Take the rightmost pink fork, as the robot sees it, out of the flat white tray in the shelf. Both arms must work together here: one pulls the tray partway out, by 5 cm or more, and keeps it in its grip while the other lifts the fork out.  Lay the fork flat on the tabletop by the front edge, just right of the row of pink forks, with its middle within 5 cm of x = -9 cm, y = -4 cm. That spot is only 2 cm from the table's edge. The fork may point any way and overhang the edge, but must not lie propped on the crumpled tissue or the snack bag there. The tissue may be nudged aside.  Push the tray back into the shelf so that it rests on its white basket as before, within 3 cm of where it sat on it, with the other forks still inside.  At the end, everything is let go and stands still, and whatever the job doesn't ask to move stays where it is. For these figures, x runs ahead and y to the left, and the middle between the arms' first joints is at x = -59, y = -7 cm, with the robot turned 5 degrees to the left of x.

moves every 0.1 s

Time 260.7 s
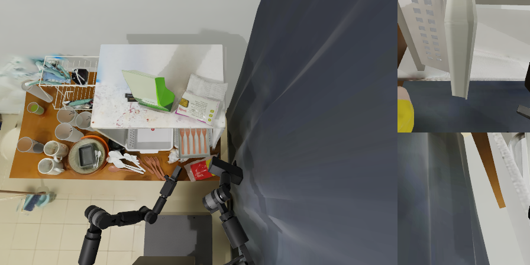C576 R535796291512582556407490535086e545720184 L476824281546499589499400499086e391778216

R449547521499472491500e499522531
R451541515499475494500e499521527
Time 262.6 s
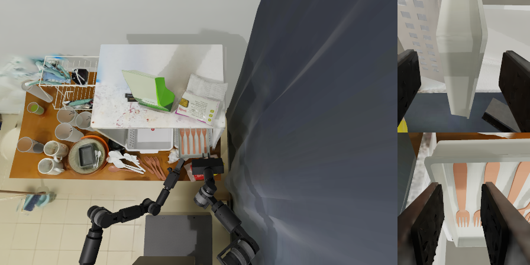C576 R512814297497582558400499495022e548730197 L481824292547499588499400499050e391784216

L505500510e497513500
Re509504505 L504501509
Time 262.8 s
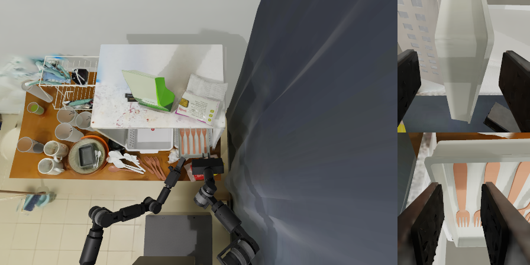C576 R512814297497582558400499496022e549731197 L481825295546499589499400500050e391786216

Re510505506 L505500509
L504500506500500500494
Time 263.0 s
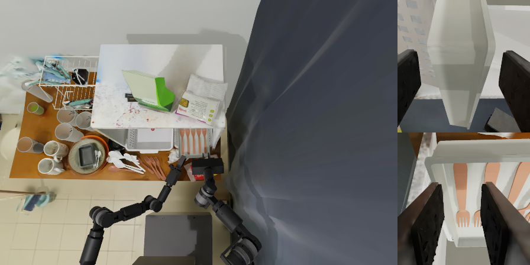C576 R512814297497582558400499496022e550731198 L482824297546499589499400499048e391787216

L502500503500500500494
L501500502500500500460e497508500
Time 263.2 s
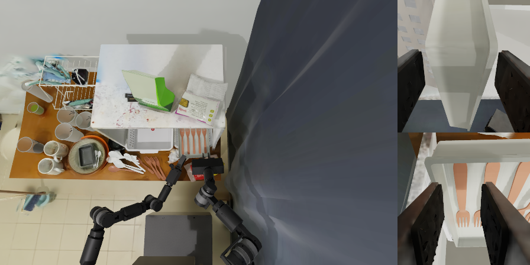C576 R512814297497582558400499496022e551731198 L483824297546499589499400499037e392787216

L500500501500500500460e496508501
L500501500500500500472
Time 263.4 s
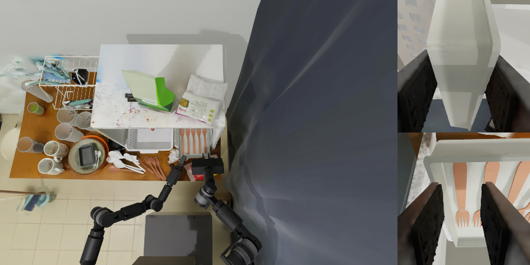C576 R512814297497582558400499496022e551731198 L483824297547499588499400499029e391789216

L500500500500500500472
L500500500500500500472
R500502503 L500500495
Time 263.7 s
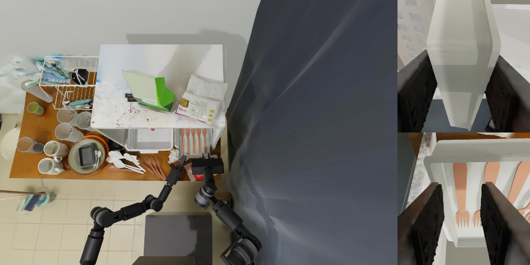C576 R512814297497582558400499496022e551732198 L483824297547499588500400499029e391789216

R499504505 L500500490
R499504504500499500500e506507507 L500499489
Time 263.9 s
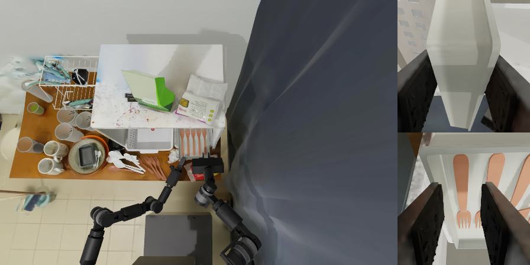C576 R512815298497582558400499495022e551733200 L483825294547499589500400499029e391789216

R499503502e508507507 L501499489
R500502502 L501500490e495507501
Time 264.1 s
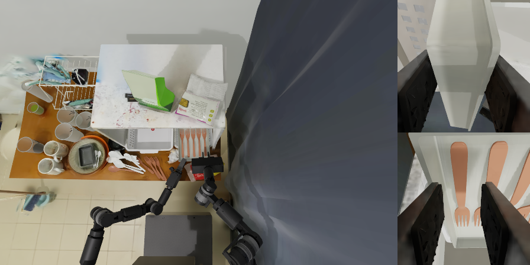C576 R512815299496582558400499495022e552734201 L483824292546499589500400499029e390789216

R500502502 L500500491e494509501
R500501502 L500500491
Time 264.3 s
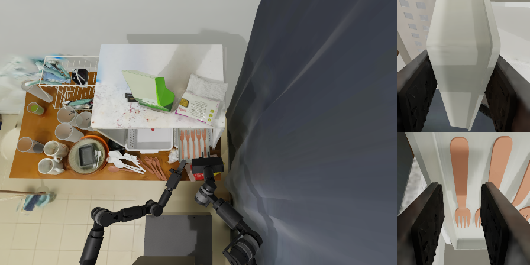C576 R512816299496582557400499495022e552734201 L483825290546499589500400499029e389790216

R500501501 L500500492
L500500496
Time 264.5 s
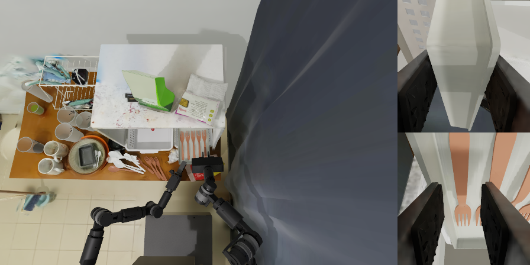C576 R512816299496582557400499495022e553735202 L483825289547499589500400499029e389790216

R499501501e506505504 L500500496
Re507506505 L500500495e496508500
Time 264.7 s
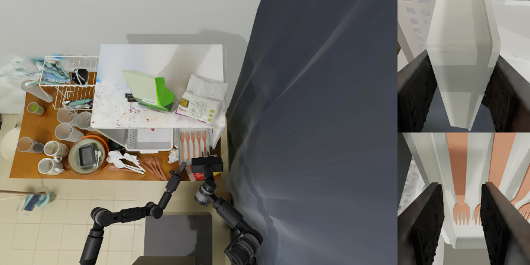C576 R511816299496582558400499495022e553736202 L483825288546499589500400499029e388791216

R501501501 L500500495e495510500
L500500495
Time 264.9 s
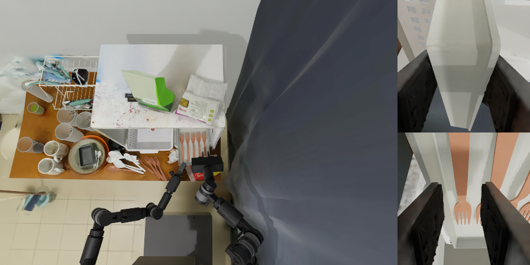C576 R512816299496582558400499495022e554736203 L483825287546499589500400499029e387793216

R500501501 L500500495
L500500496
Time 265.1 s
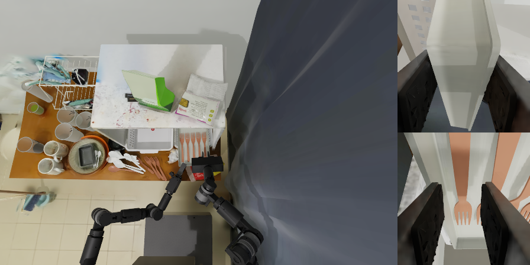C576 R512817299496582557400499495022e554736203 L483825286546499589500400499029e387793216

L500500496
R499500501 L500500497
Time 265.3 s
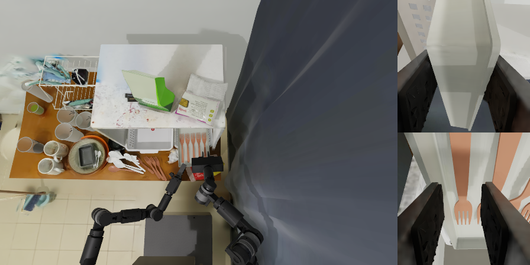C576 R512817300496582557400499495022e554737203 L483825285546499589500400499029e387793216

R500500501500499500500e505504503 L500500497e497508500
R500501500e506505504 L500499497e496509499
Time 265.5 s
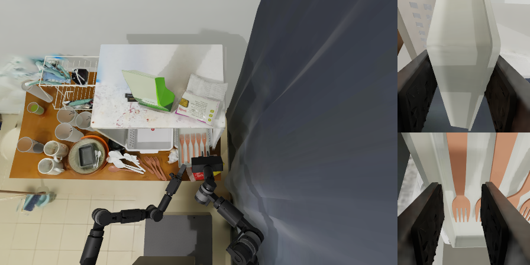C576 R511817300496582558400499494022e555737204 L483825284546499589500400500029e387794216

L500500498
R500500500 L500500498
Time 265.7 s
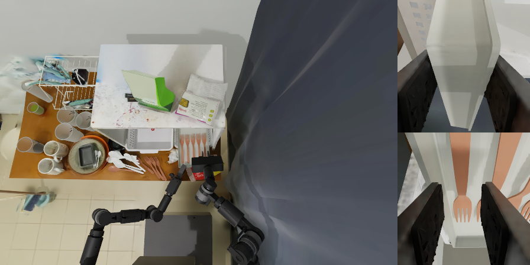C576 R511817300496582558400499494022e556738204 L483825284546499589500400500029e386795216

R500500501 L500500497
L500500498
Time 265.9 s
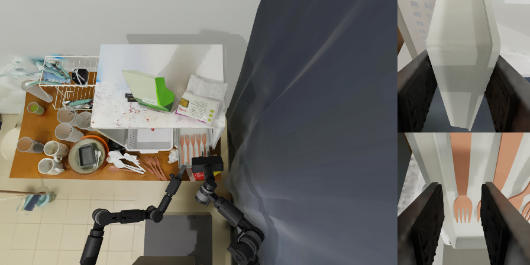C576 R512817300496582557400499494022e556738204 L483825283546499589500400500029e386795216

L500500498
L500500498e498507499
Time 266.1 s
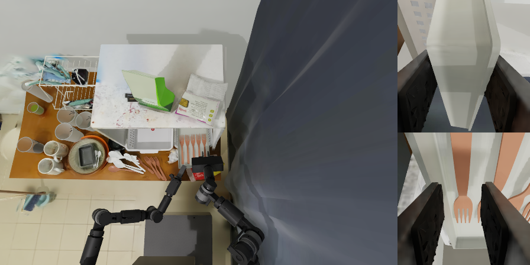C576 R512817300496582557400499494022e556738204 L483825283546499589500400500029e386796216

R499500500 L500500498e497508499
R500501501e504505503 L500500497
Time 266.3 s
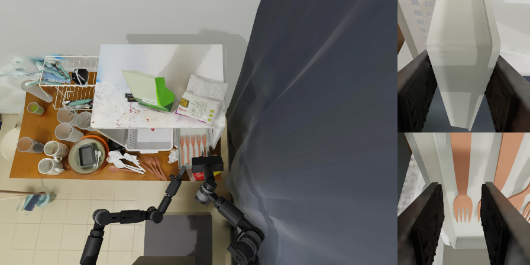C576 R511817300496582557400499494022e556738204 L483825282546499589500400500029e385797216

Re505505504 L500500497
L500500498
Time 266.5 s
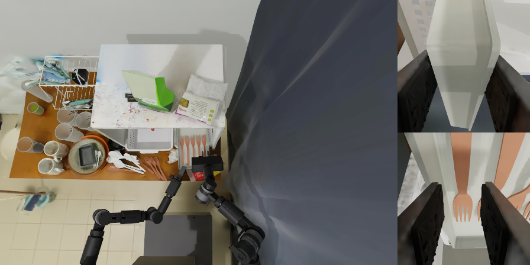C576 R511817300496582558400499494022e557739205 L483825282546499589500400500029e385797216

hold
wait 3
R499505503
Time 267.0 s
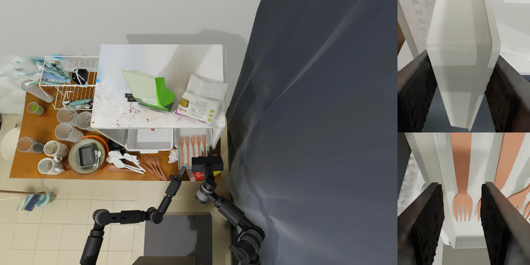C576 R512818300496582557400499494022e557740205 L483825282546499589500400500029e385797216

R499510507
R499511508
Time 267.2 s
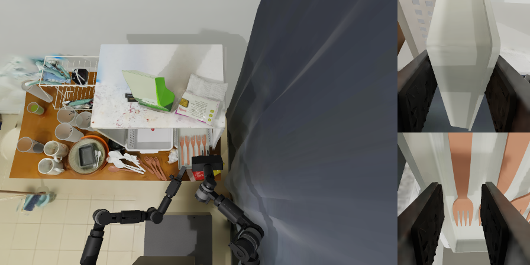C576 R511820302496582557400499494022e556741206 L483825282546499589500400500029e385797216

R499510507
R500510506
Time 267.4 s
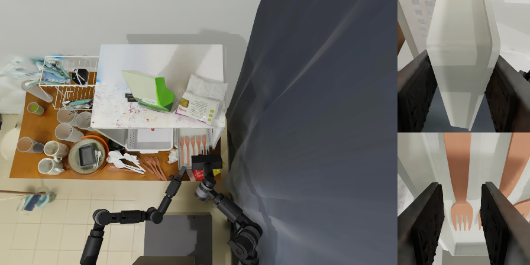C576 R511822303496582557400499494022e555743208 L483825282546499589500400500029e385797216

R500510506
R499508506
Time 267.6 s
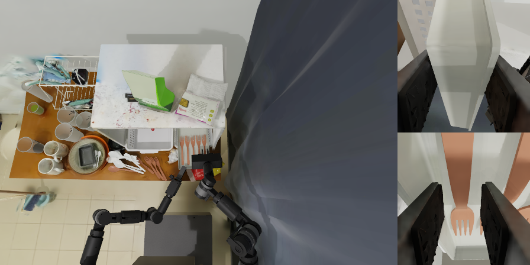C576 R511824305496582557400499494022e555745209 L483825282546499589500400500029e385797216

R499507505
R500505503
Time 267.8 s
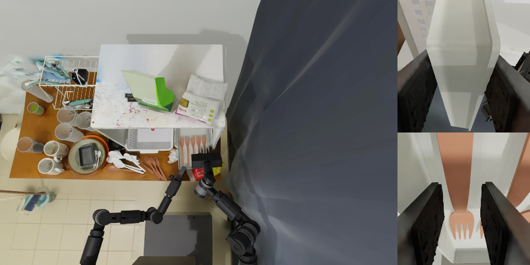C576 R511825306496582557400499494022e554746209 L483825282546499589500400500029e385797216

R500503501
R500501501500500499477e504505503
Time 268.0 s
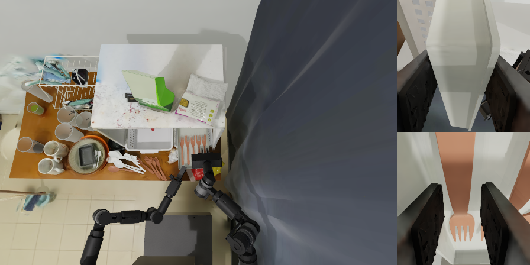C576 R511826306496582557400499494016e554747210 L483825282546499589500400500029e385797216

R500500500500500499477e504505503
R500500500500500500490
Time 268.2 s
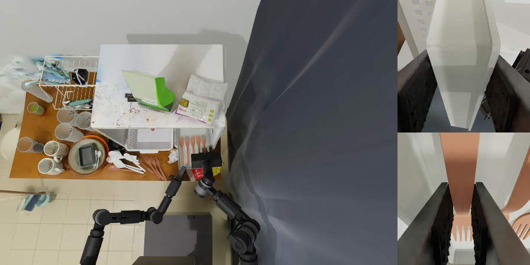C576 R511826306496582558400500494010e555748210 L483825282546499589500400500029e385797216

R500500500500500500490
R500500500500500500490
R500490499
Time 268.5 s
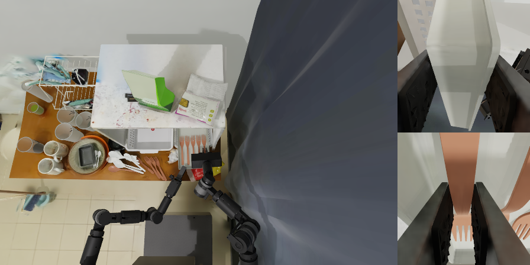C576 R511825306496582557400500494010e555747210 L483825282546499589500400500029e385797216

R500480497
R497474486
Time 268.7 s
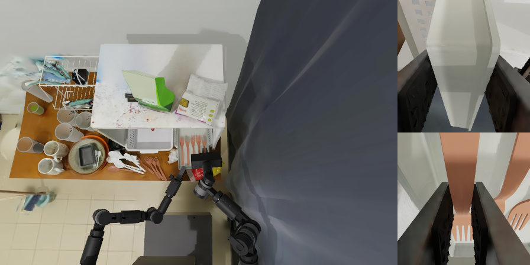C576 R511821304497582557400500494010e555745209 L483825282546499589500400500029e385797216

R495472475
R493470465
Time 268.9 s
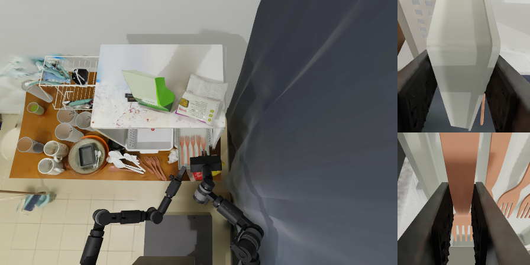C576 R509814298496582557400500494010e557739205 L483825282546499589500400500029e385797216

R492470458
R492470456
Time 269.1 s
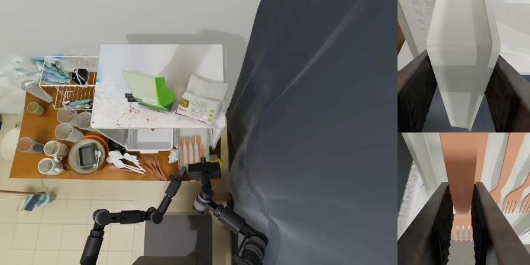C576 R507808288496582557400500494010e558732199 L483825282546499589500400500029e385797216

R492470457
R491470456
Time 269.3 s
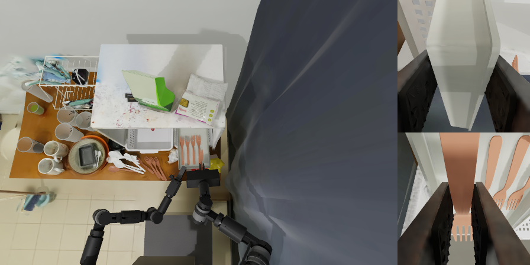C576 R505802279496582557400500494010e560726192 L483825282546499589500400500029e385797216

R491470455
R492470456
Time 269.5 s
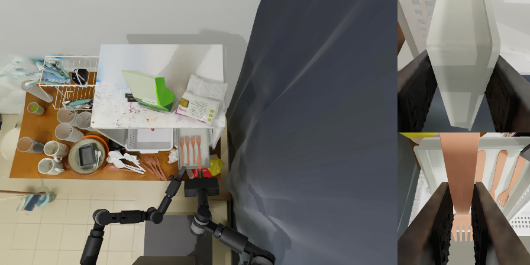C576 R504796269496582557400500494010e560721185 L483825282546499589500400500029e385797216

R492470456
R495483476
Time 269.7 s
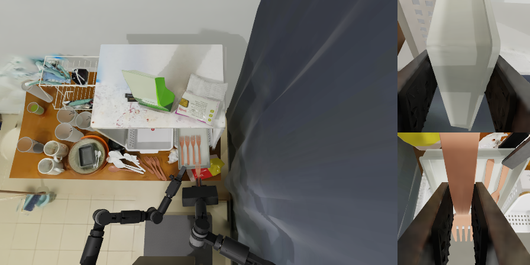C576 R502790260496582557400500494010e561718180 L483825282546499589500400500029e385797216

R499496495
hold
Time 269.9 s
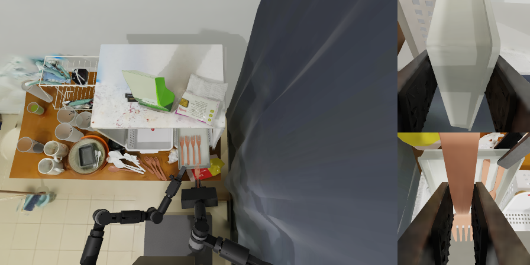C576 R501789260496582558400500493010e561718179 L483825282546499589500400500029e385797216

hold
L500500506
L500500512
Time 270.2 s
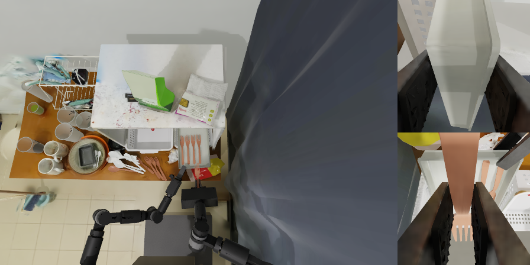C576 R501789260496582558400500493010e561718179 L483825283547499589500400500029e385797216

L500500508
L500500508
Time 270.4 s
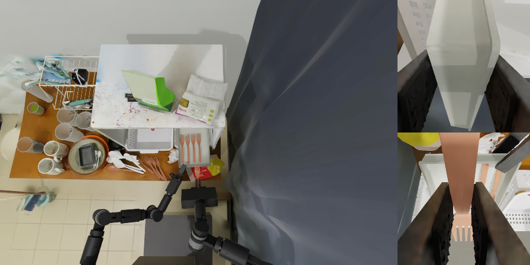C576 R501789260496582558400500493010e561718179 L483825285547499589500400499029e385797216

L500500512
L500500514
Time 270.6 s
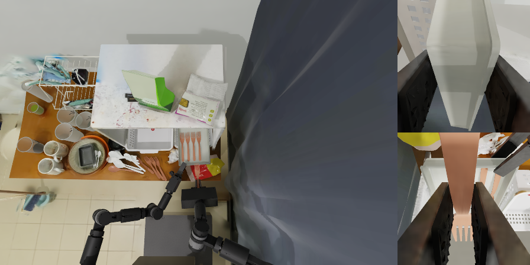C576 R501789260496582558400500493010e561718179 L483825288546499589500400499029e385797216

L499501514e499505499
L499501513e499506499
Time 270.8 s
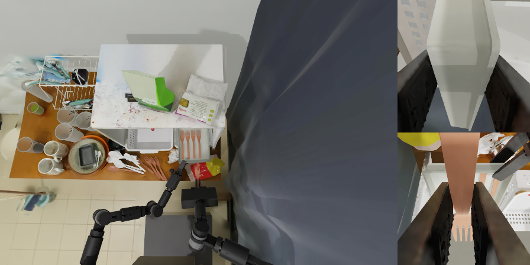C576 R501789260496582558400500493010e561718179 L483825291546499589500400499029e385797216

L500501513
L500500510
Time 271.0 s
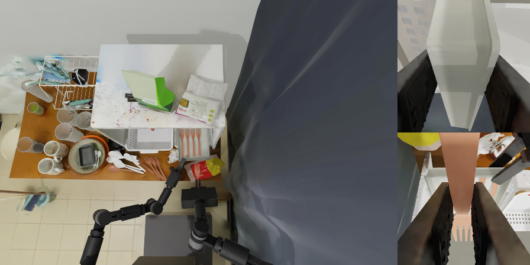C576 R501789260496582558400500493010e561718179 L483825294546499589500400499029e385798216

L500500508
L500500510
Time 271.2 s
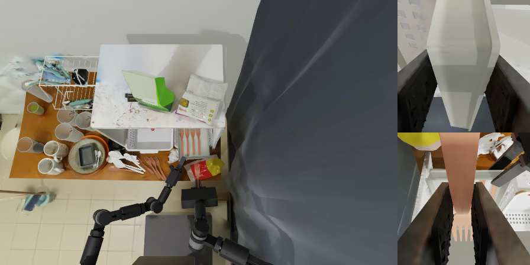C576 R501789260496582558400500493010e561718179 L483825296546499589500400499029e385798216

L500500508
L500500504
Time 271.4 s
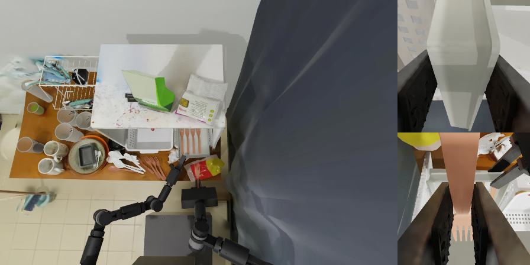C576 R501789260496582558400500493010e561718179 L483825297546499589500400499029e386798216

L500500501500500499534
L500500500500500499534
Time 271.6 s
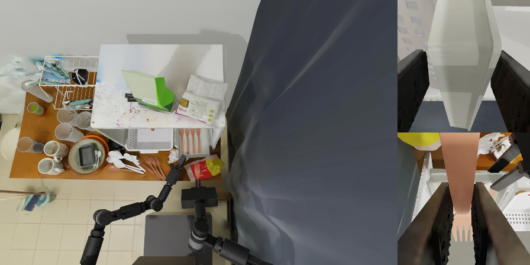C576 R501789260496582558400500493010e561718179 L483825297546499589499400500051e386798216

L500500500500500500523
hold
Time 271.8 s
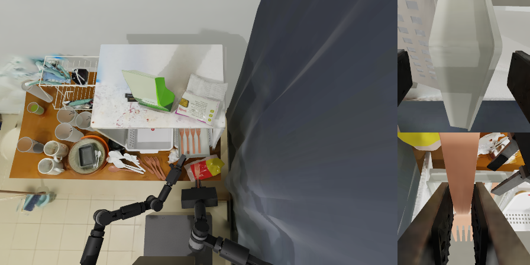C576 R501789260496582558400500493010e561718179 L483825297546499589499400500062e386798216

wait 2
L497499495
L494498490
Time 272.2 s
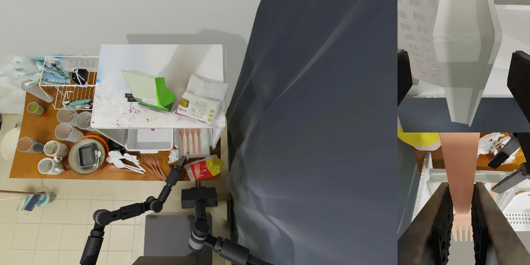C576 R501789260496582558400500493010e561718179 L482825295546499589499400500062e385798216

L493499489
L493498489
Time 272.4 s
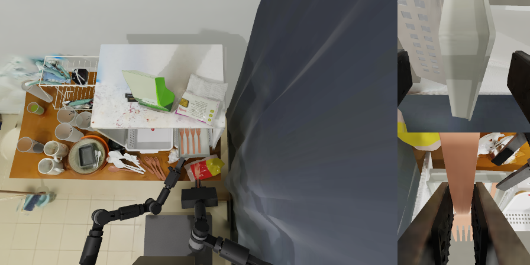C576 R501789260496582558400500493010e561718179 L481825293546500589499400500062e383798217

L494498488
L496499493e493505500
